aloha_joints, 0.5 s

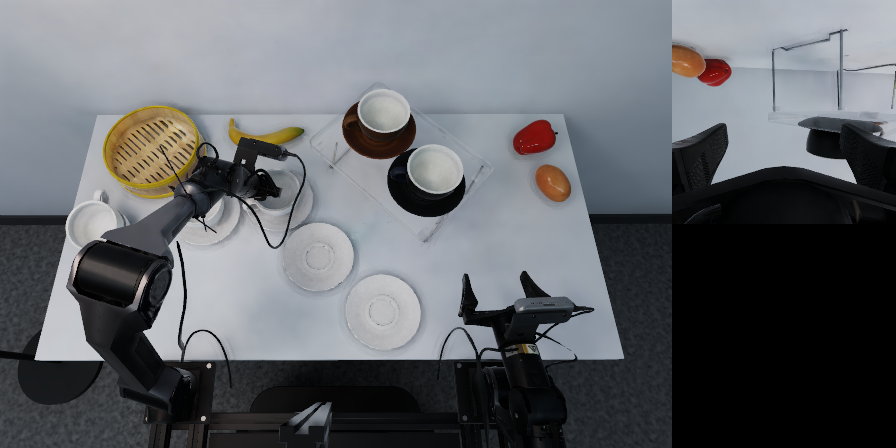R joints 1 1 3 2 19 -4, 180 -291 144, 95 2 -31, -4 100 -4, 99. L joints -17 107 -68 -1 30 1, 414 175 64, 39 -9 -92, 28 96 2, 34. Camera -6 -1 881, 37 0 -93, 0 -100 0
[-0.294, 1.865, -1.179, -0.018, 0.522, 0.012, 0.34, 0.024, 0.016, 0.046, 0.039, 0.329, -0.078, 1.00]

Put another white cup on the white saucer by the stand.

[-0.297, 1.769, -1.185, 0.006, 0.626, -0.016, 0.34, 0.024, 0.016, 0.046, 0.039, 0.329, -0.078, 1.00]
